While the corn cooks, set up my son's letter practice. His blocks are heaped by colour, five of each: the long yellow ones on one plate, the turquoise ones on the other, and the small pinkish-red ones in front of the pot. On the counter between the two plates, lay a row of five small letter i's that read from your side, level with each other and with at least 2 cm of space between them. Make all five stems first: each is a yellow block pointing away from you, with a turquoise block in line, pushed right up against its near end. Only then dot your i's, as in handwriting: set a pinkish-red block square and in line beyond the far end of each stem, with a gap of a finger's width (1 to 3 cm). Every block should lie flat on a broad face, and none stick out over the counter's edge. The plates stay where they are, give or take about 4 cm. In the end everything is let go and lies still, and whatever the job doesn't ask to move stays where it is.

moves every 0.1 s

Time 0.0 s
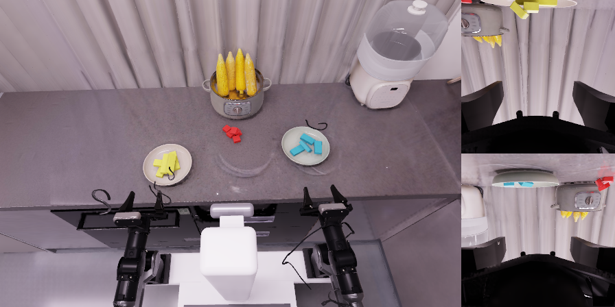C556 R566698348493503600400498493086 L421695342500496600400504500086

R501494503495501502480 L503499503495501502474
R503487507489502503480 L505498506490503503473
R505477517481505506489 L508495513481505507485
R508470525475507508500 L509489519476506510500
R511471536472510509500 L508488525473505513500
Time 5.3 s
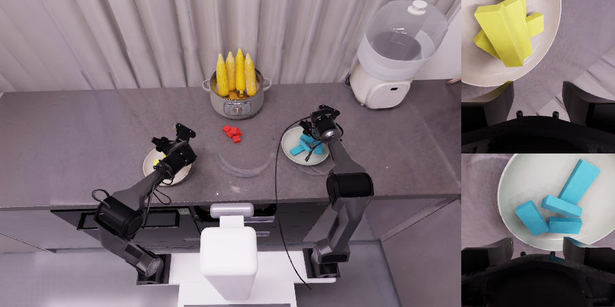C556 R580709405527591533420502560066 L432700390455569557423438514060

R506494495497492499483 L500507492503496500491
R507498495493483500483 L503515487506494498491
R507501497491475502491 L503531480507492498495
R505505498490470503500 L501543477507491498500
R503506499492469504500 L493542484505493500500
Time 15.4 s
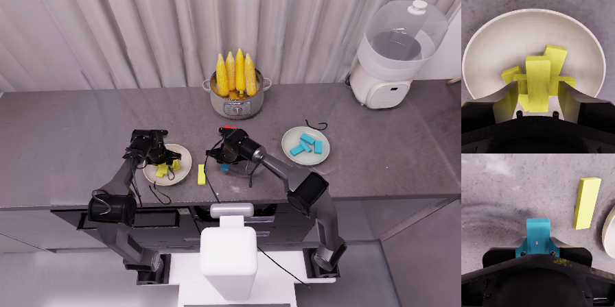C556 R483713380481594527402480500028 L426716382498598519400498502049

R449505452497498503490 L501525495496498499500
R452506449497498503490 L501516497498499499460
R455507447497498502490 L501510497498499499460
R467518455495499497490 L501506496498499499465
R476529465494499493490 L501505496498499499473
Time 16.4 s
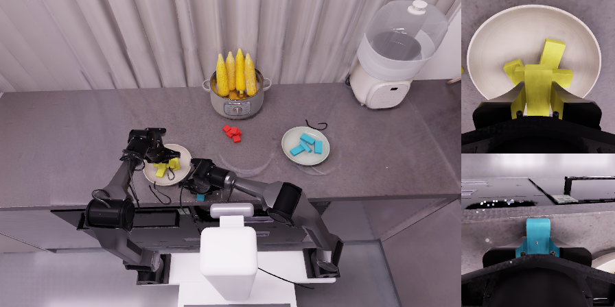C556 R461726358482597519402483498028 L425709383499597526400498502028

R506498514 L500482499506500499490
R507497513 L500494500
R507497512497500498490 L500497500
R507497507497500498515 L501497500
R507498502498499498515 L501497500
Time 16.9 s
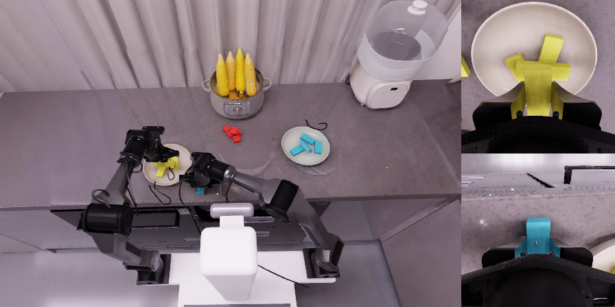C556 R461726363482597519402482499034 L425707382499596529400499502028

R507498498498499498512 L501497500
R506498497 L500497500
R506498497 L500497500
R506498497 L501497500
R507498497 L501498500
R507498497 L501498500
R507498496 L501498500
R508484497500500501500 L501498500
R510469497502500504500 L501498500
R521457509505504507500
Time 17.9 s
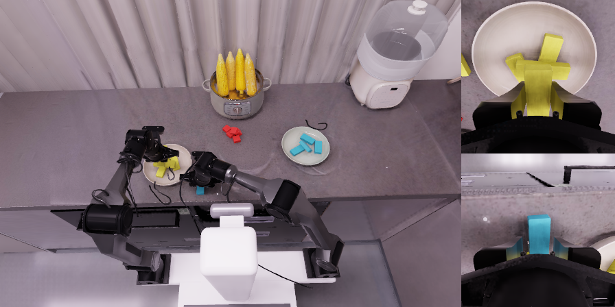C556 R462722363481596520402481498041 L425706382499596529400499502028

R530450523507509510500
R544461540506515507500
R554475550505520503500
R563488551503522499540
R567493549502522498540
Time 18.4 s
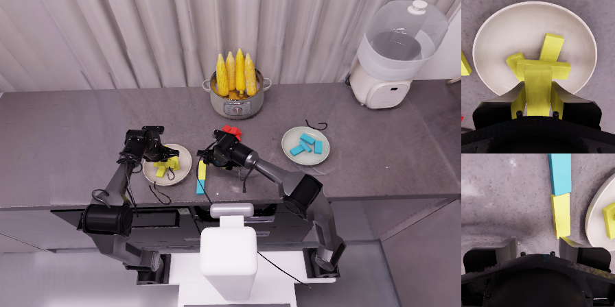C556 R479711381480593530405474519065 L426706382500596529400499502028

R570493545502522498526
R571492542502522499507
R574492537502522498500
R575492534502522498500
R577493529501522498500
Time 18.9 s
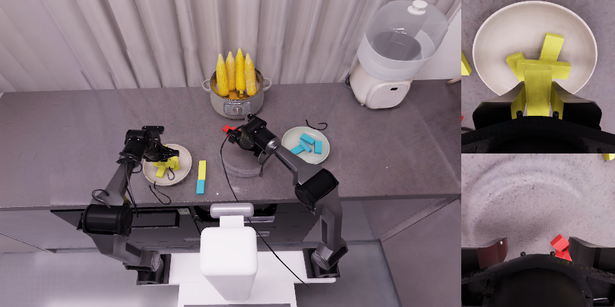C556 R507710398493593536415475547081 L426706382500596530400499502028

R579493525501522498500
R581494519501523497500
R582494514501523497500
R583495509501523497500
R584495505500523497500
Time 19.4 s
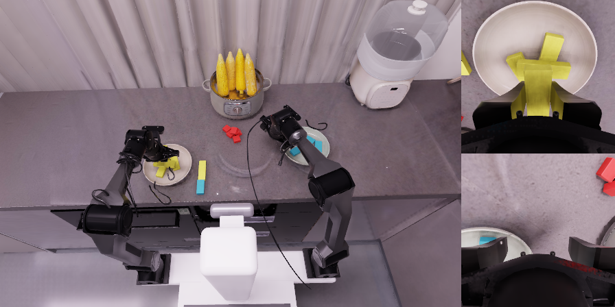C556 R538708407506593537434476571081 L426706382500596530400499502028

R584495500500523496500
R584495496500523496500
R572497492499520496500
R560498490499517497500
R537499490499510497500
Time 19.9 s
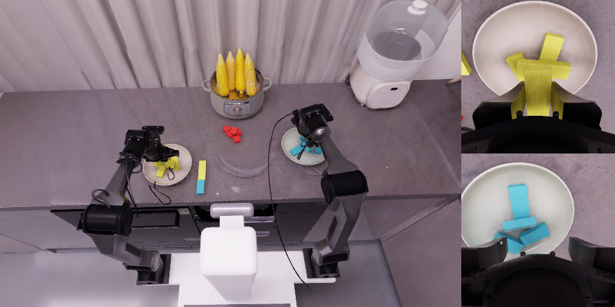C556 R566706409518592535456476586081 L426706382500596530400499502028

R520500491498505498500
R509501493498501498500
R506501494
R506501494
R506501495
R506501495
R506501495
R505501495
R505500495
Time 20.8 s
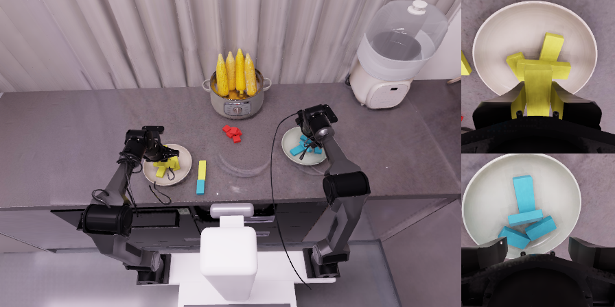C556 R569706408520592535458476587081 L426706382500596529400499502028

R505500496
R505500496
R505500496
R505500496
R504500496
R504501496
R503501497
R502501497
R502501497
R502501497
R502501498
R502501498
R502501498
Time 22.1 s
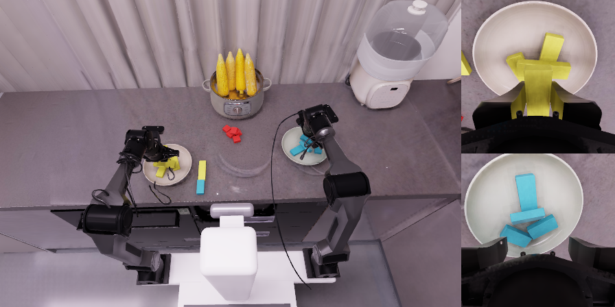C556 R569706407520592534457477587081 L426706382500596529400499502028

R501501498
R501501498
R501516498494500499500 L512502502
R501531497489500499500 L525504503499499499490
R500549496484500500500 L546508503498499498490
R499560495481500500500 L560512504496498498490
R498551496485501501500 L568513502496498498490
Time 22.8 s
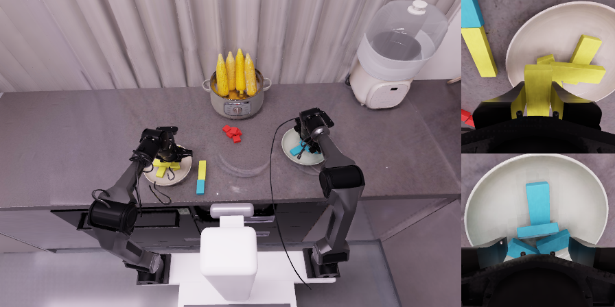C556 R570719406522595521457490590081 L441709383503596527400503501028

R498538496490501501500 L570513498497498498490
R498521497495501501460 L569513491497497499490
R498511497497501501460 L569513488497497500490
R498507498498501501460 L565517484497497501490
R498507498498501501460 L562520480497497502490
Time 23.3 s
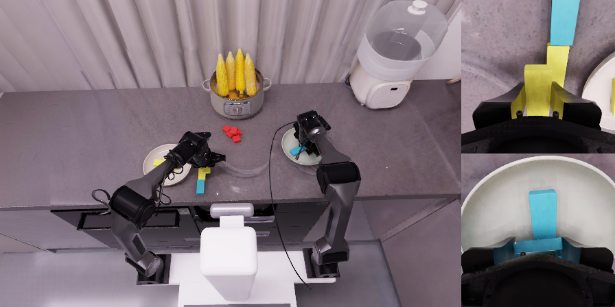C556 R570725406522596516457495590059 L471715378505597522400505499028

R499492497500501501460 L540528484496498504490
R500477497503501501460 L520533491496499506490
R500464499509501500490 L504528499498499506490
R501454501514501500490 L497523501500499505490
R501467501510501500490 L496513500500500504515
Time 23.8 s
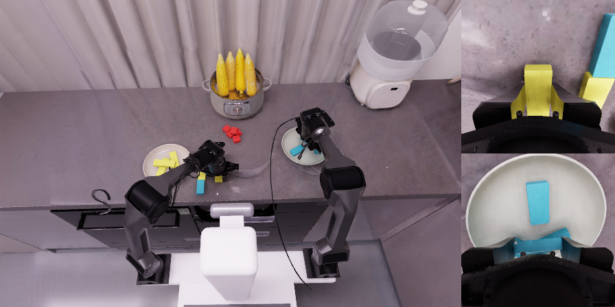C556 R570714406521594526456486589059 L479726375501598518400502497029

R500484500505501500490 L497506499500501503515
R500497501 L496502499500501503513
L495503498500501503500
L495503498500500503500
L495503498500500503500
L495503498500500503500
L495503498500501503500
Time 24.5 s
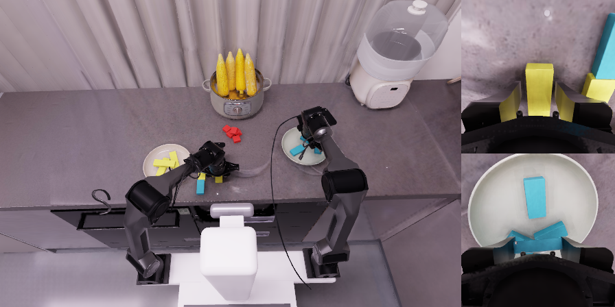C556 R570712406521594528457483589059 L479727376501598519400502497042

L495503498500501503500
L495490498
L495476499501500502500
L488464503503493498500
L481452510507486494500
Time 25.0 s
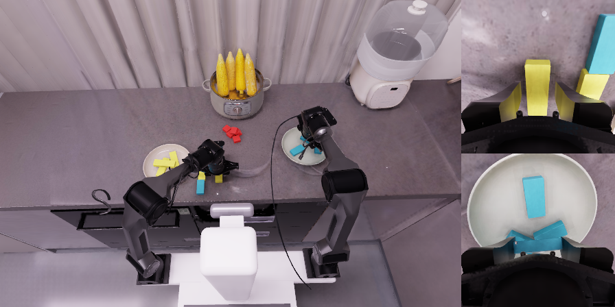C556 R570712406522594528458483589059 L478721375502598520400503494042

L470460515507476493500
L460472519505469494500
L454484518503465496509
L450490516501464497509
L449493513501464497505
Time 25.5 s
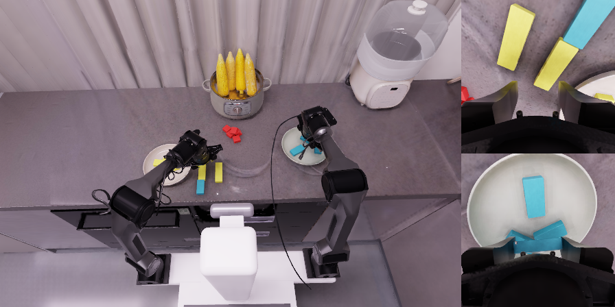C556 R570712406522593528458483589059 L464713383501596527413514453050

L449495512501464497500
L449495509501465497500
L449495508501465497500
L448495506502465497500
L449495505502465497500
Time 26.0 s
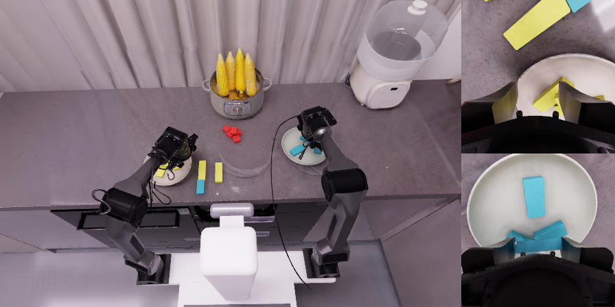C556 R570712406522594528458483589059 L445712387494596527447520418050

L449495502503465497500
L450495501503465497500
L457496500503470498500
L463496499502476499500
L476497499501486501500
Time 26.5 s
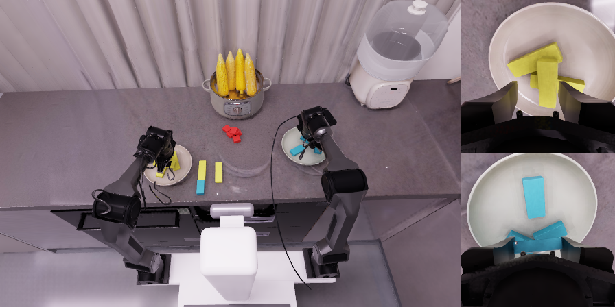C556 R570712406522594528457483589059 L429711388487595527487525404050

L486497499500493502500
L492498498500498502500
L493498498
L494498498
L495498499
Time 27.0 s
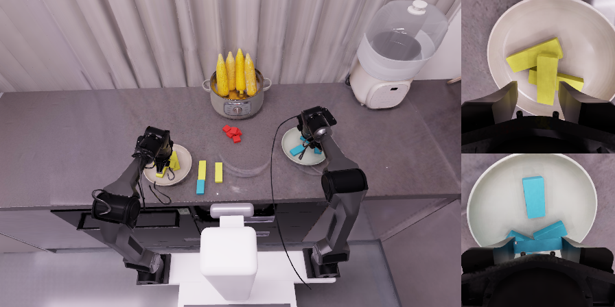C556 R570712406522594528457483589059 L428711388487595527490526404050

L495498499
L495498499
L494498499
L495498499
L495498499
L495498499
L495498499
L495498499
L495499499
L496499499
L498499499
L498499499
L498499499
L498499499
L499499499
L499499499
L499500499
L499499499
hold
R490502498499493500490 L499509496495499504500
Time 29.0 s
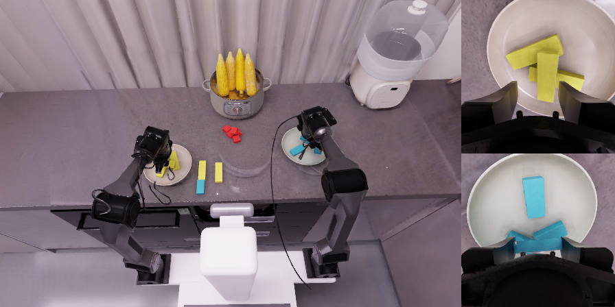C556 R570712406522594528457483589059 L427711388485595527490526404050

R481503497498486501490 L498518494491499507500
R466504494497476502490 L498528494489499509500
R455504491497468504490 L500534495488499509500
R448502488498464505490 L501530497492500506500
R445500487499462505490 L501525498494500504500
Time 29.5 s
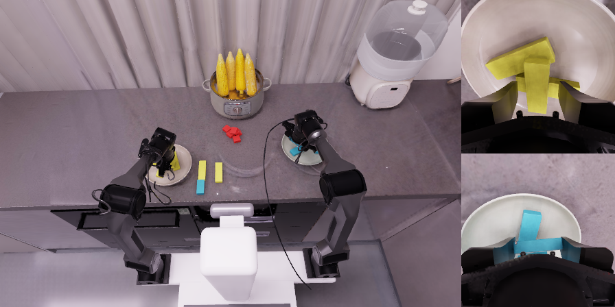C556 R556714403509595528428487569059 L426720387477596517489514402050

R445499486500462506490 L500516498497500502460
R445498485500462506490 L501511498498500502460
R445499483502462506490 L501507498498500501463
R445498482503462507490 L501506497498500501472
R445498480504462508490 L500493496500501501472
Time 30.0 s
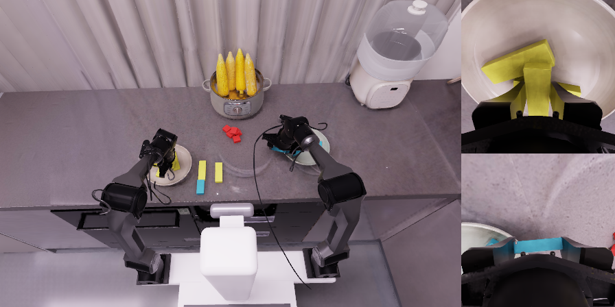C556 R537715396490596527404483522059 L426721387477596516489514402029

R445498479504462508490 L500480495502500501472
R445498477505463509490 L512467499507507500490
R445498476506463509490 L523457503512514499490
R446497475507464510490 L540467505509524500490
R446496474508464511490 L550481505504531501490
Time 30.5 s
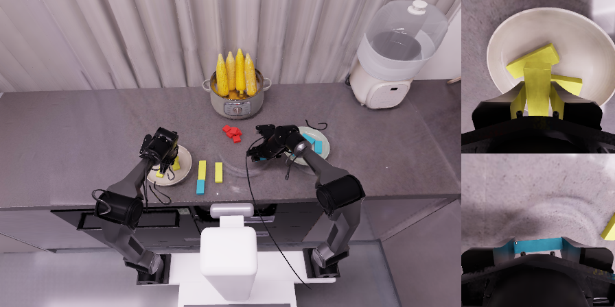C556 R518717387470593521408477469059 L433710387481594529475523406029

R446496473509465511490 L549492505500529502490
R447496472510465512490 L544497504499525502490
R448495470510466513490 L528501503499516501490
R449495469510466513490 L516503502499508501490
R450494467511467514490 L508502502499503500490
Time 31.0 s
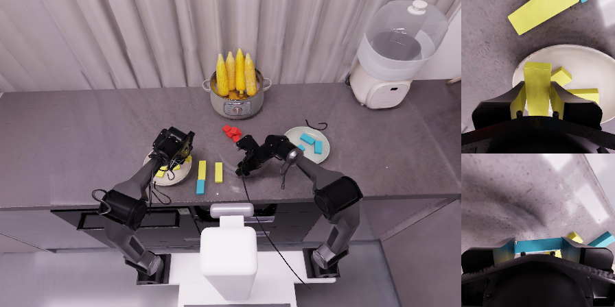C556 R501718376453587512438477425059 L445709388487594532452522415029

R451494466512468514490 L506502503
R453494465513469515490 L506501502
R454493465514469516490 L505501502
R455495463514470517490 L505501502
R455496461514471518490 L505502501
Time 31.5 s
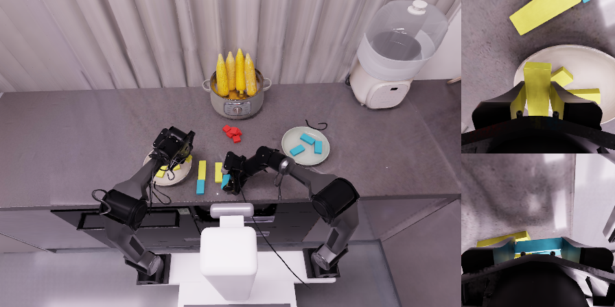C556 R486719364439579503480489403059 L445709388487594532452523415029

R463509467506481516490 L505502501
R471522473498490514490 L505502501
R482525484494499510490 L505502501
R488522491493502507490 L505502501
R491509494494503506514 L505502501
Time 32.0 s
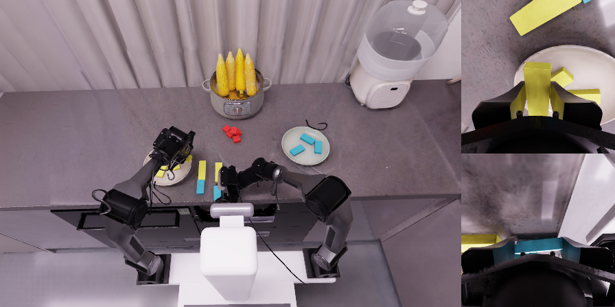C556 R477727356430571498501498400059 L445709388487594532451522416029

R493504494493503505512 L504501501
R495504492492503504509 L503501500
R496504493491503503500
R497504493491503503500
R497504492491503503500
R497504492491503503500
R497504492491503503500
R497490493491503503500
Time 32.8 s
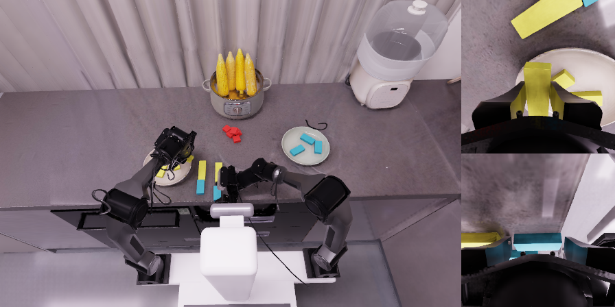C556 R477727356429570499501499400069 L446709388487594532451522416029

R497476493492502503500
R498468490488506497500
R498459485485509493500
R498466481481516489500
R500476478478522486500
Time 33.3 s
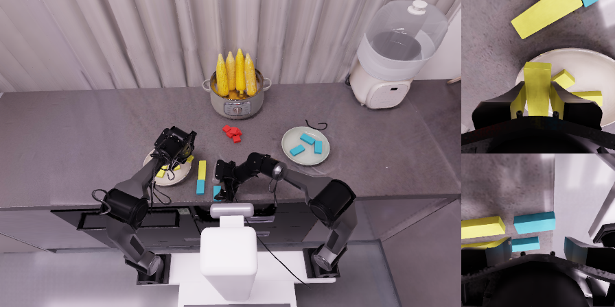C556 R478718355439579499489491401069 L446709388488594532451522416029

R501486481479528485481
R502489485481531486481
R502489492485534488490
R502489497488535489500
R502491501491537491500
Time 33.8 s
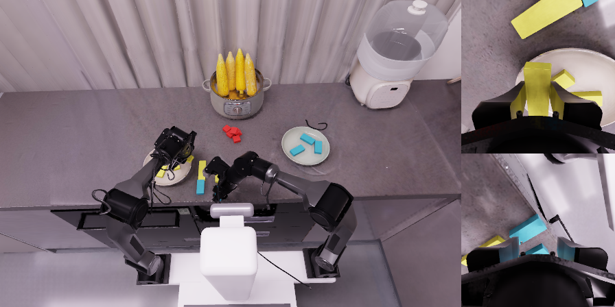C556 R480714352460591507447483417051 L446709388488594532451522416029

R501493504494538492500
R500497506496538494500
R500499509498538495500
R499500511500538497500
R498500513502538498500
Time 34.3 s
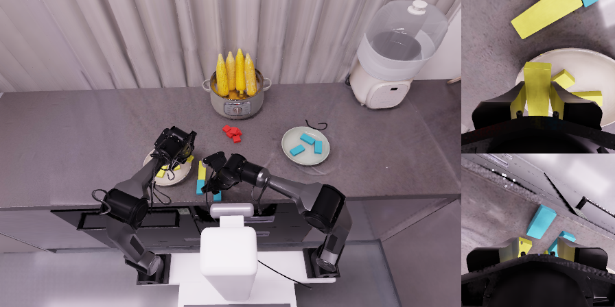C556 R481712356477594524411490454051 L446709388488594532451522416029

R497499513505537500500
R497498514507536501500
R497497513507531502500
R498496511506525503500
R500498507504515502500
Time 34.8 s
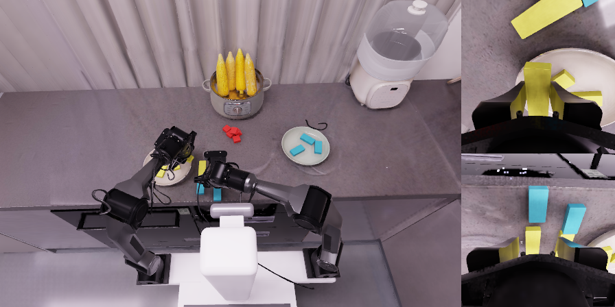C556 R478711361490591540401491494051 L446709388488594532451522416029

R502499503502508501500
R502499501501503500500
R503500501
R503500500
R503500500
R503500500
R503500500
R503500500
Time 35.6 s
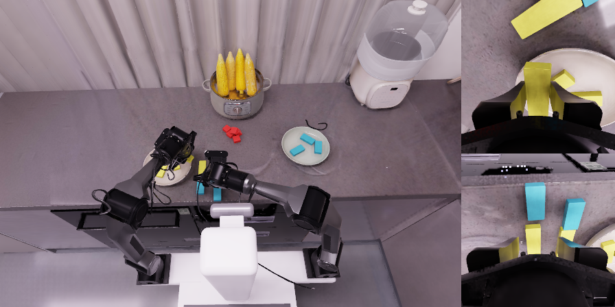C556 R478711362490590542401490498051 L446709388488594532451522416029

R502500500
R502500500
R502500500
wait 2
R499512491498500497500
R496523483496499495500
R498539481493499491500
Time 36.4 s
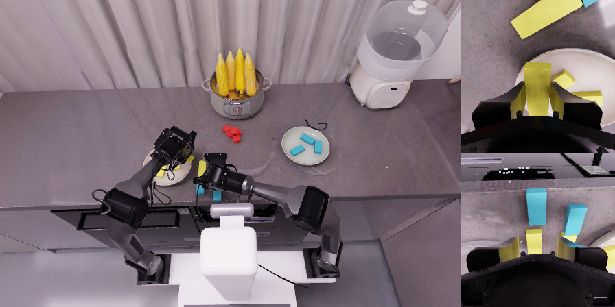C556 R478714359493591540400493498051 L446709388488594532451522416029

R500551482492499489500
R502545488493500491500
R502535493495501495500
R500519496498501500460
R498509497499501501460
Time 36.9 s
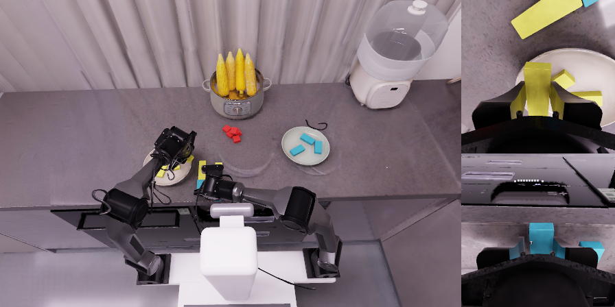C556 R479728356501593536400502497032 L446709388488594532451522416029

R499505497499501501465
R502504497498500499474
R502505497498500499474
R502505497499500499474
R502504497
R502504497
R501501501499500500490
R501498504
R502498507499501501490
R503498511
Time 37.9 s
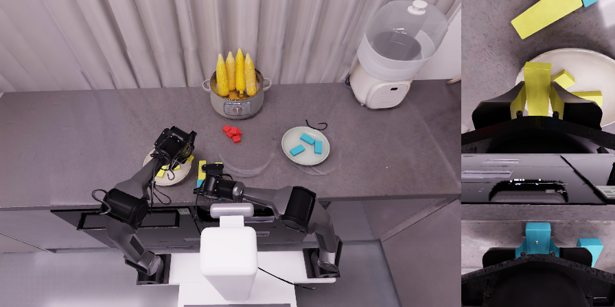C556 R479727357500593536400501498028 L446709388488594532451522416029

R503499512
R502500513499501501490
R500502513
R499502513
R499502509499500501516
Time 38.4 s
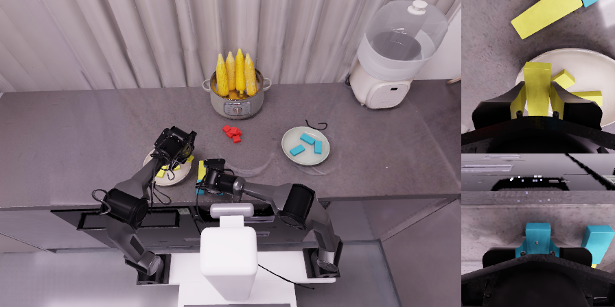C556 R480728362501593536400501499028 L446709388488594532451522416029

R498500505499500501516
R498500502499500502513
R498500501
R498500500
hold
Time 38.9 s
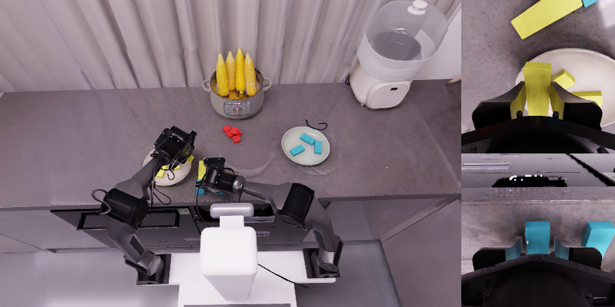C556 R480728363501593536400501499042 L446709388488594532451522416029

hold
hold
hold
R499485500
R500471500501500502500
R513459512504505505500
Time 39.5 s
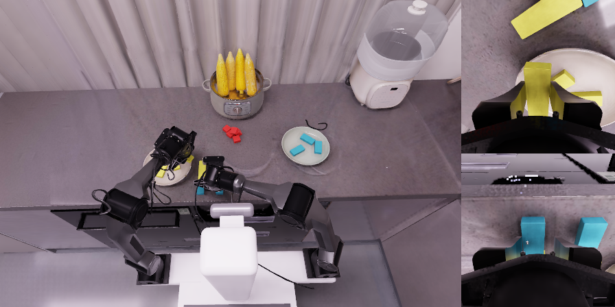C556 R479724364498593536400499499042 L446709388488594532451522416029

R527451523507511508500
R544462538506518508500
R555475548503523506500
R563488550501525504509
R566493547500525503509
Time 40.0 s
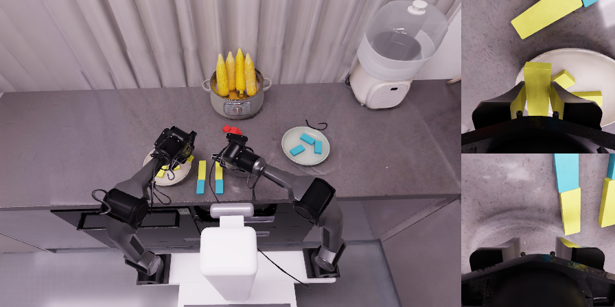C556 R497712381501591541404490525048 L446709388488594532451522416029

R567493540500525503505
R568493537500525504500
R571493532500526504500
R573493528500526504500
R574494522500526504500
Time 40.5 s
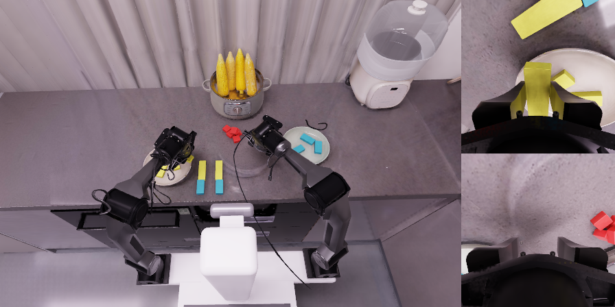C556 R526710397511592539419486557051 L446709388488594532451522416029

R575494518501526504500
R576494513501526504500
R576494510501526504500
R565495505501522504500
R553496501501518504500
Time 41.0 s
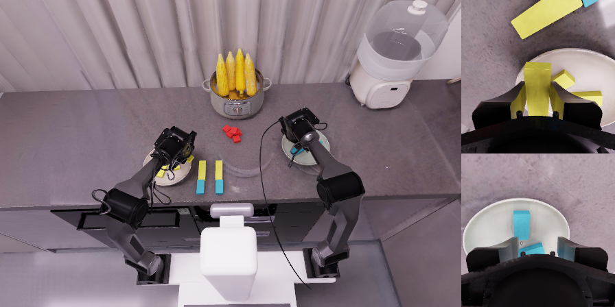C556 R556708404520592534444482581051 L446709388488594532451522416029

R530498499500511503500
R512499499500506502500
R502499499
R499499499
hold
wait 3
